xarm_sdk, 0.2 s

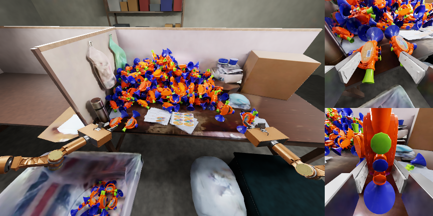R 844 -524 95, 98 11 -14, 11 -99 0, 29. L 856 322 59, 85 -42 -33, -44 -90 1, 59. Base. Camera 401 -1 601, 76 0 -65, 0 -100 0
right.set_servo_cartesian([844.3, -524.4, 95.3, 179.0, -81.7, 7.5])
right.set_gripper_position(297)
left.set_servo_cartesian([855.6, 322.4, 59.1, 177.9, -71.0, -24.0])
left.set_gripper_position(595)
base.move(0.0, 0.0, 0.0)

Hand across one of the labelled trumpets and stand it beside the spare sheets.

right.set_servo_cartesian([844.5, -524.2, 95.3, 178.6, -81.7, 7.9])
right.set_gripper_position(0)
left.set_servo_cartesian([845.9, 347.1, 35.8, 179.6, -68.0, -26.6])
left.set_gripper_position(594)
